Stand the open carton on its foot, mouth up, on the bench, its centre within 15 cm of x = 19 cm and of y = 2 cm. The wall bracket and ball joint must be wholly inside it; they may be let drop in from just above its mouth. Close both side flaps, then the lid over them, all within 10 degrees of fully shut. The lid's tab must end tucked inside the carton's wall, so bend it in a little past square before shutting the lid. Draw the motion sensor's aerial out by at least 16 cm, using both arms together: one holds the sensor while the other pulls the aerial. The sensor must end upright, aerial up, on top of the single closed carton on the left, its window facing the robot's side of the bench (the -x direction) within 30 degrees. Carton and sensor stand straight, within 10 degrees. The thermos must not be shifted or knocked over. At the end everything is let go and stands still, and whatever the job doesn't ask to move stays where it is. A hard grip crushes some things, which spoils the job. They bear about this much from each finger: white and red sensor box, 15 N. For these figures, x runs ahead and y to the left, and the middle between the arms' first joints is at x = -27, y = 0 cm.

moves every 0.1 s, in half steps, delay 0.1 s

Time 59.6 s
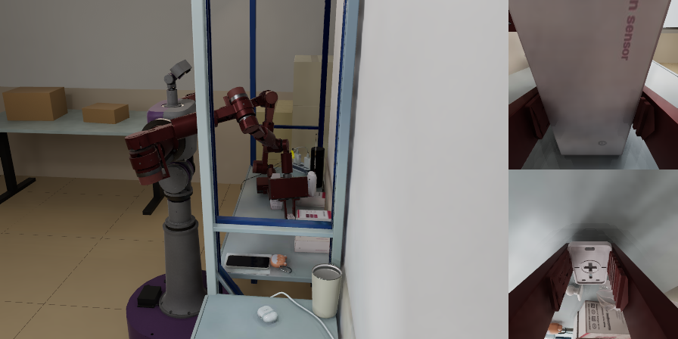C520 R540709680506595469598500518027e495591636 L527701714504508400400500496047e522607815

R500480500500500500506
R502476500
R500476500e507508475
R500488500e510514477
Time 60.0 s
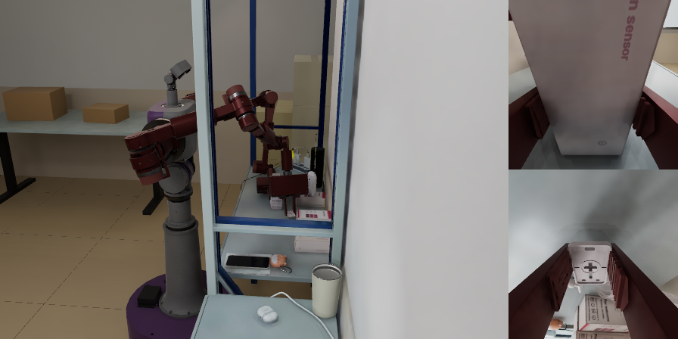C520 R540706680506595469598500518027e495589636 L527701714504508400400500496047e522607815

hold
hold
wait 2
R496498502506500501500e499492490
R489492513519502508500e499476468
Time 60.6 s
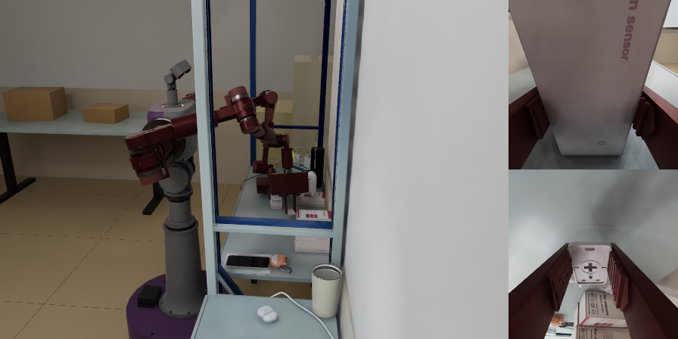C520 R540704681505595470598500519027e496590631 L527701714504508400400500496047e522607815

R479478526535502512500e494456442
R474456541552504515500e485438417
R475426551562506514500e475428400
R478400563567510507500e465426395
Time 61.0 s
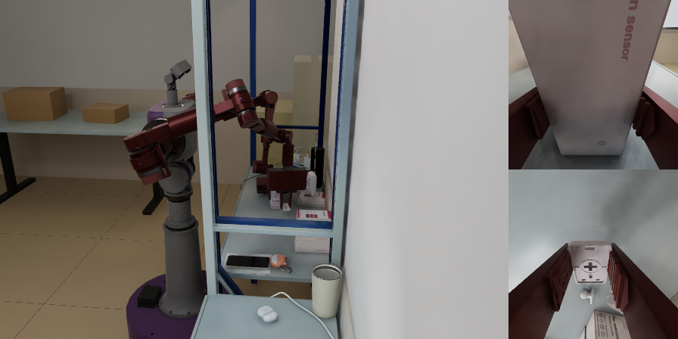C520 R534698688495600500598505518027e494581619 L527701714504508400400500496047e522607815

R489380564567514503500e457432398
R498374553560516500500e454442408
R506392538546514495500e460458428
R502432520528508497500e475476456
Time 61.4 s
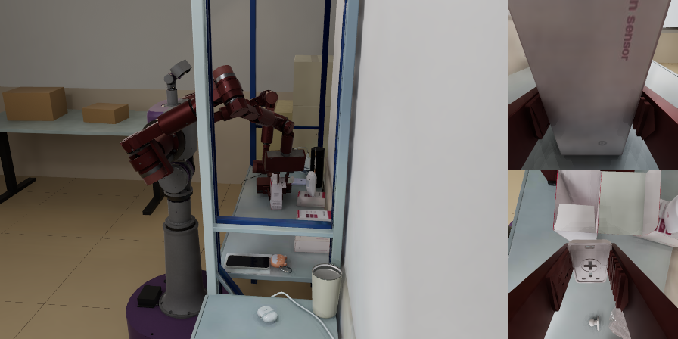C520 R532674700496589545600500510027e486568600 L527701714504508400400500496047e522607815

R503474506510504499500e490490483
R502496500
hold
hold
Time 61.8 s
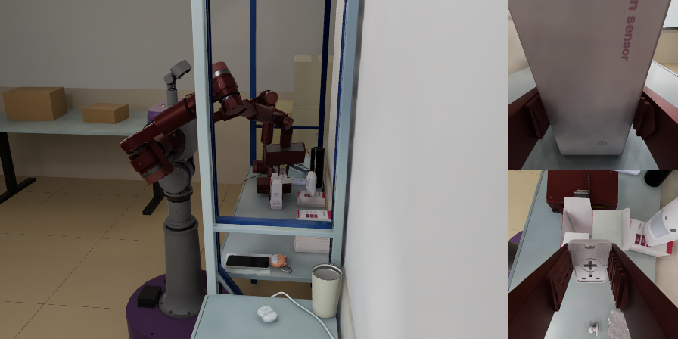C520 R533668702499585553600497507027e483566595 L527701714504508400400500496047e522607815

hold
R488502523510498501500e504508498
R469502570533498505500e514522497
R466500592545504507500e520530496
R481500566533508507500e516526498
R493500527514504503500e508512499
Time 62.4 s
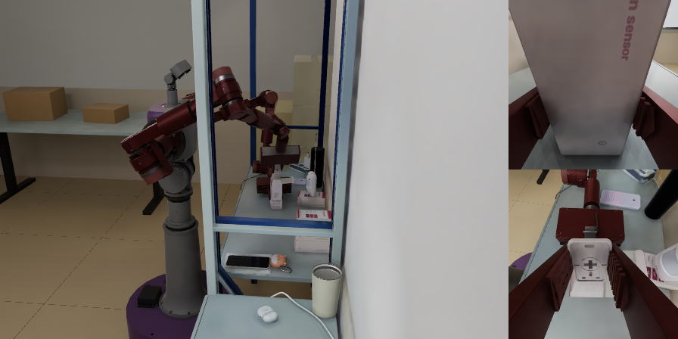C520 R527667716496571571600499506027e486569595 L527701714504508400400500496047e522607815

R498502504
hold
hold
hold
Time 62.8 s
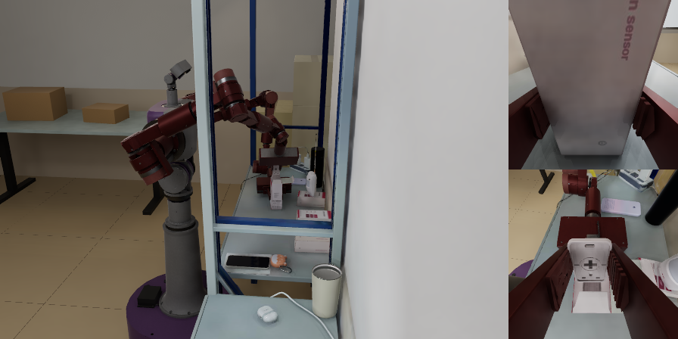C520 R526668718497568573600500505028e487571595 L527701714504508400400500496047e522607815

R500520500e505506506
R500556496498500500500e517522510
R499564494e519528510
R498532498e509514505
R498508500
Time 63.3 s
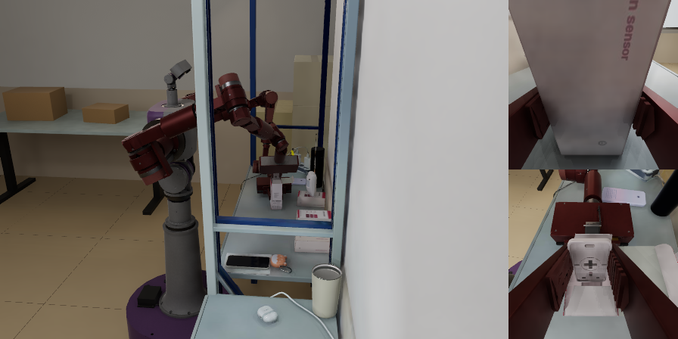C520 R526677717497569573600500505028e489574596 L527701714504508400400500496047e522607815

hold
hold
hold
R500498500500500500518
R500500500500500500518
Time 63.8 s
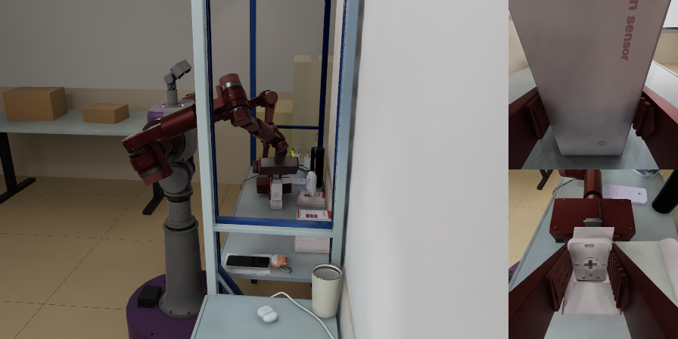C520 R526678717497569573600500505033e490575596 L527701714504508400400500496047e522607815

R500500500500500500506
hold
hold
hold
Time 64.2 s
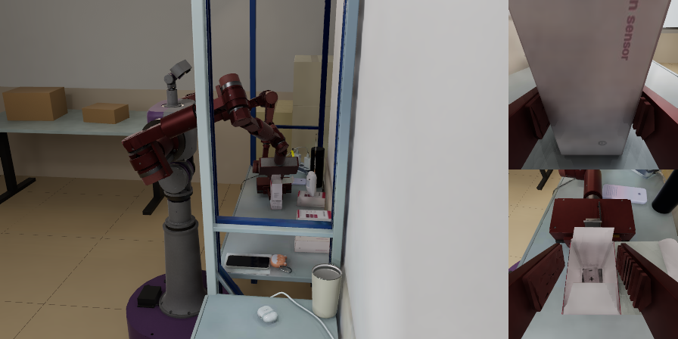C520 R526678717497569573600500505045e489574596 L527701714504508400400500496047e522607815

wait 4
R501488488493496495500e490480501
R500464462482486486500e468448503
R501460456480484484500e464444504
R502478478491492491500e480470502
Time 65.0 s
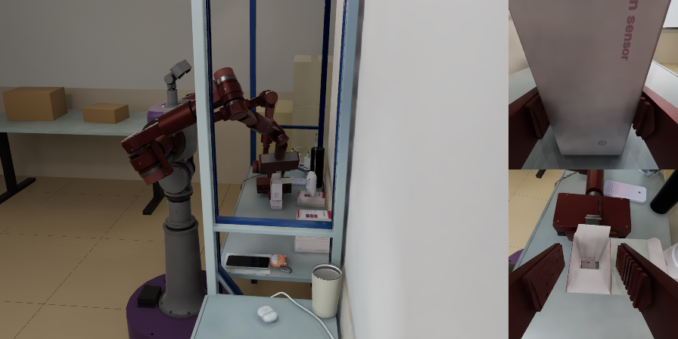C520 R527673713497574567599494511045e486569596 L527701714504508400400500496047e522607815

R502494496
hold
hold
hold
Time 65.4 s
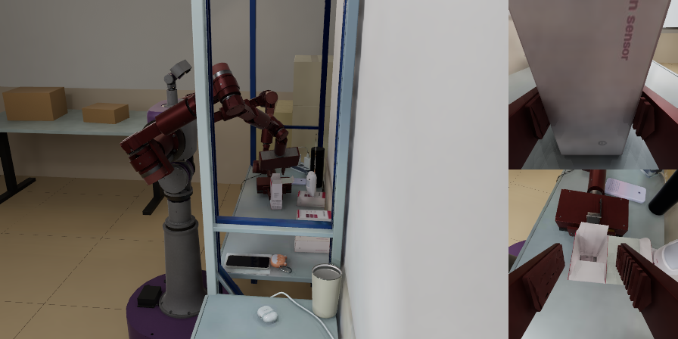C520 R527671711498576565599492513045e484565597 L527701714504508400400500496047e522607815

R512544444480498500500e499496510
R542626307436494499500e499488528
R566646193405494496500e496482543
R542576305441498496500e497488526
R526526381466500498500e497494514
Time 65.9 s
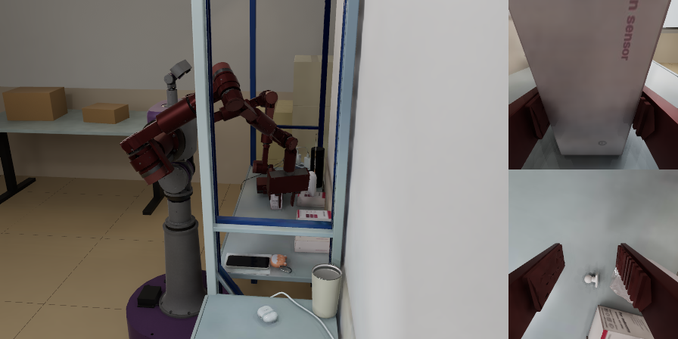C520 R535693670497597526598498519045e484564602 L527701714504508400400500496047e522607815

R515512430478500500500e499496510
R504502479494502501500
hold
hold
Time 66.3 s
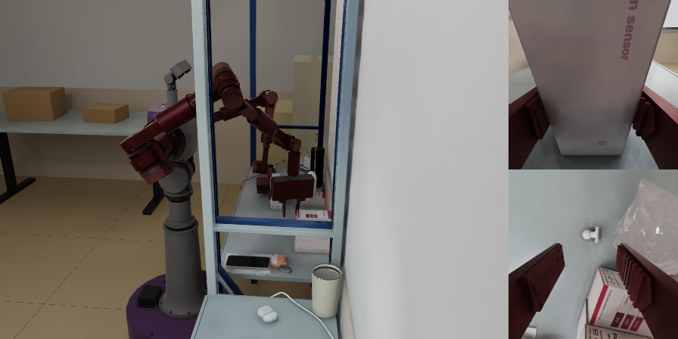C520 R538695658497599513598500519045e484563604 L527701714504508400400500496047e522607815

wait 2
R501532506e513516513
R496590523500504500500e536544536
R489600527e538550540
R489552513e518526520
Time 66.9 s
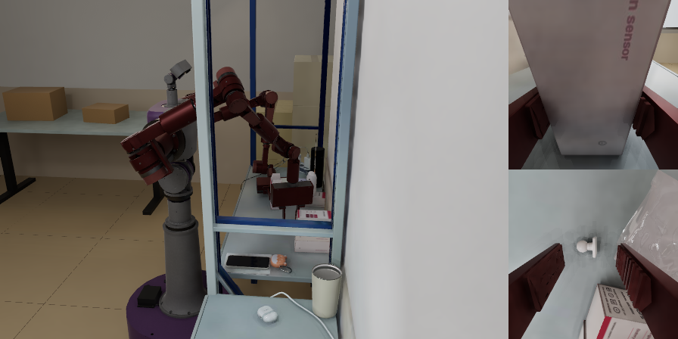C520 R537706661498599514599500517045e487567607 L527701714504508400400500496047e522607815

R498512502
hold
hold
hold
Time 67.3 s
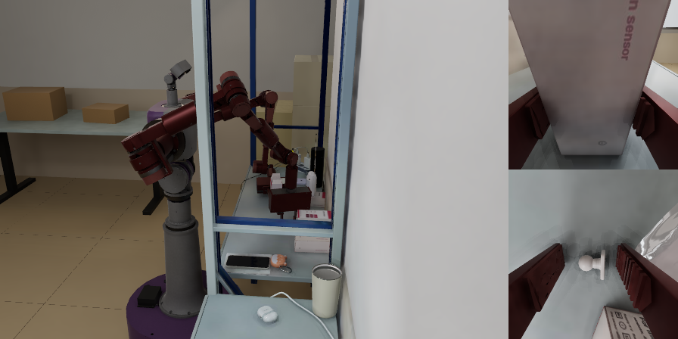C520 R536710663497599514599500517045e489570610 L527701714504508400400500496047e522607815

R500500500500502500495
R500498500500502500495
R500500500500500500493
R500500500500500500493
R500500500500500500493
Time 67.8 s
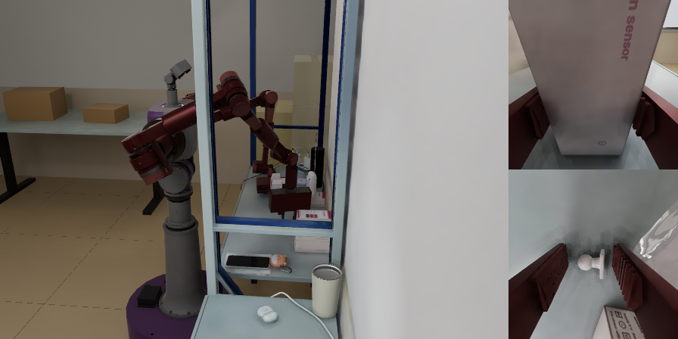C520 R537710663498599514599500517037e489570610 L527701714504508400400500496047e522607815

R500500500500500500493
R500500500500500500493
R500500500500500500493
R500500500500500500493
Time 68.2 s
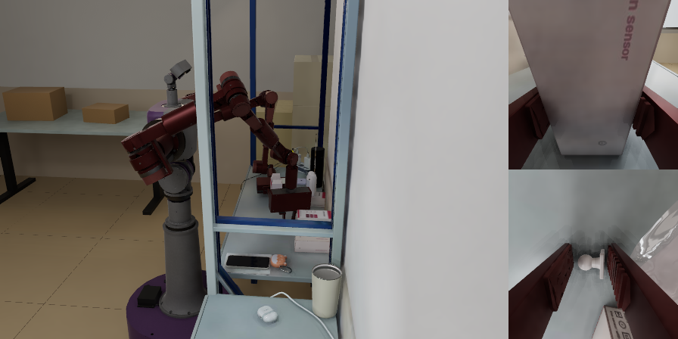C520 R537710663498599514599500517028e489570610 L527701714504508400400500496047e522607815

R500500500500500500493
R500500500500500500493
R500500500500500500493
R500500500500500500495
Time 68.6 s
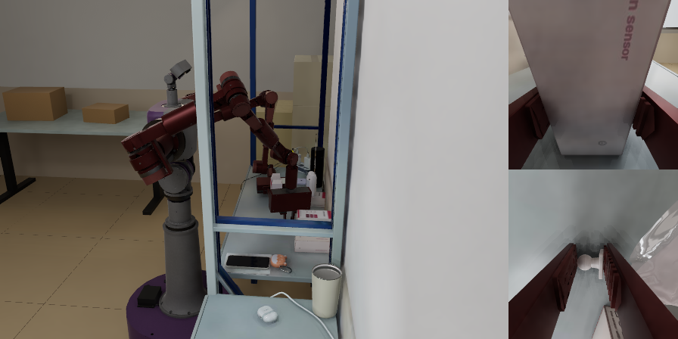C520 R537710663498599514599500517022e489570610 L527701714504508400400500496047e522607815

R500500500500500500495
R500490500500500500507
R500480500
R500476500
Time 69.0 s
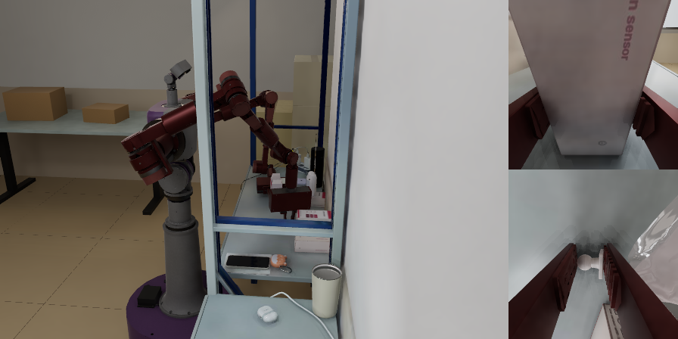C520 R537709662498599514599500516022e489569610 L527701714504508400400500496047e522607815

R500476500
R500486500
hold
hold
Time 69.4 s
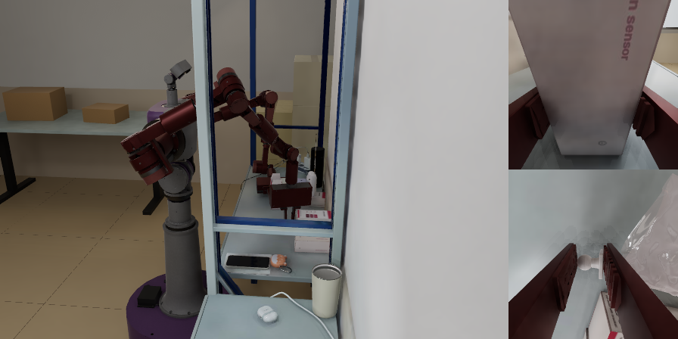C520 R537705662498599514599499516022e487567609 L527701714504508400400500496047e522607815

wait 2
R498466557510504499500e493488507
R486384674534514500500e471462515
R464320749551518503500e456446523
R457342700543512504500e462454518
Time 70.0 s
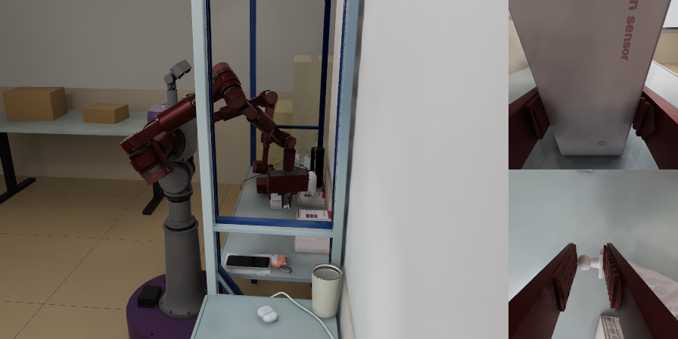C520 R534689686499595530600499509022e484563610 L527701714504508400400500496047e522607815

R479426583518504500500e481478508
R495488513
hold
hold
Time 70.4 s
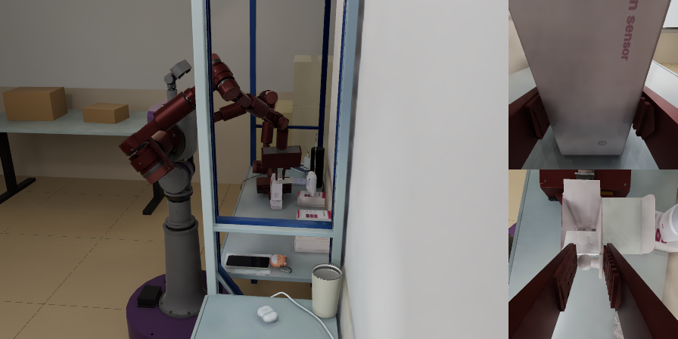C520 R530674705499590543600498506022e479558613 L527701714504508400400500496047e522607815

hold
R493492529504500502500e503502510
R480478581514500503500e503504528
R477476589516502502500e501504530
R487488546506500501500e502502516
R497498508
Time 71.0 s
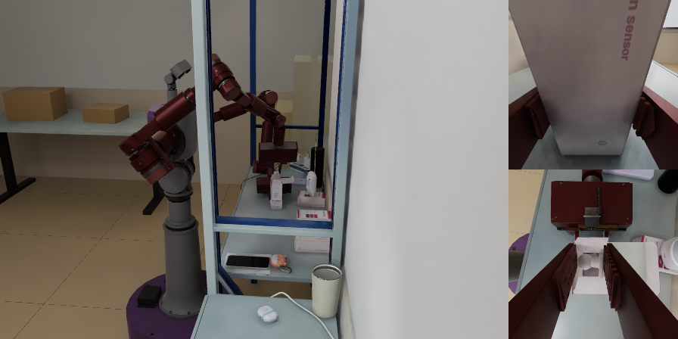C520 R526671718498587550600499505022e480558617 L527701714504508400400500496047e522607815

hold
hold
hold
R500514500e506508499
R500542498500502500500e518520498
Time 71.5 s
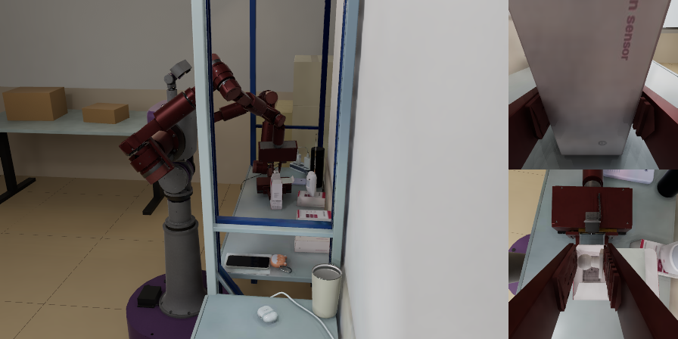C520 R526671719498587550600499505022e480559617 L527701714504508400400500496047e522607815

R500548496e520524500
R498524498e510512499
R498506500
hold
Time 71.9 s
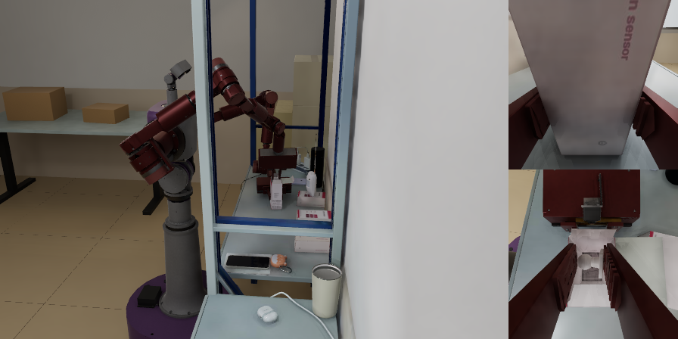C520 R526678717498587549600500504022e483562617 L527701714504508400400500496047e522607815

hold
hold
R500500500500500500515
R500500500500500500515
hold
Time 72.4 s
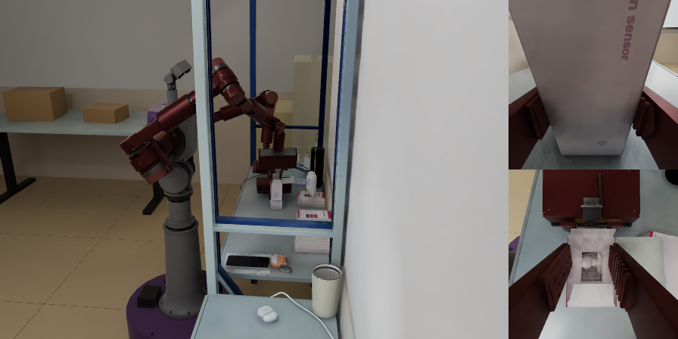C520 R526678717498587549600499504034e483562617 L527701714504508400400500496047e522607815

hold
hold
hold
hold
